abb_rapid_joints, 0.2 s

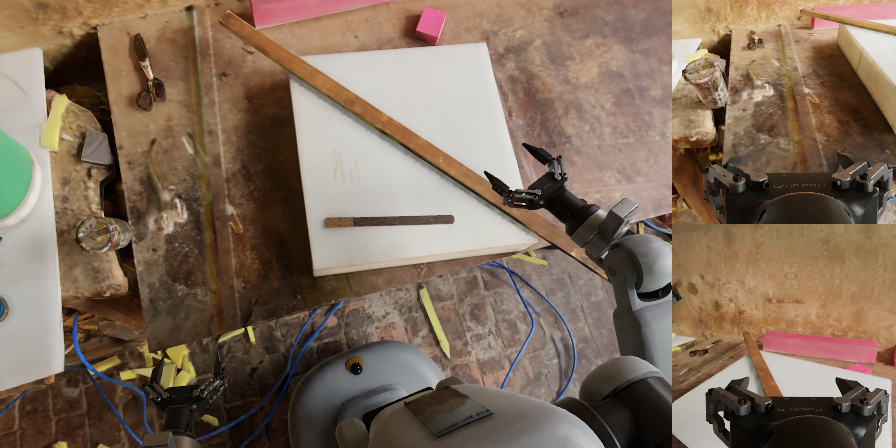R joints -104 59 69 132 42 -33 -24, 421 -339 306, 92 27 -27, 27 -96 -5, 102. L joints 130 -70 -74 -135 -28 31 31, 295 346 156, 76 -22 -61, -27 -96 1, 102. Camera 209 138 1099, 24 -15 -96, -36 -93 6
T_ROB_R: MoveAbsJ [-104.0,59.3,69.4,132.5,41.9,-33.3,-23.6], vmax, fine, tool0;
T_ROB_R: g_MoveTo 101.8;
T_ROB_L: MoveAbsJ [129.7,-70.4,-74.3,-134.9,-28.4,31.1,31.0], vmax, fine, tool0;
T_ROB_L: g_MoveTo 101.8;

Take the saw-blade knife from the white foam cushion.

T_ROB_R: MoveAbsJ [-103.5,58.4,69.3,132.2,41.9,-34.0,-23.6], vmax, fine, tool0;
T_ROB_R: g_MoveTo 84.8;
T_ROB_L: MoveAbsJ [129.5,-69.3,-74.0,-134.8,-28.3,31.1,31.5], vmax, fine, tool0;
T_ROB_L: g_MoveTo 62.2;
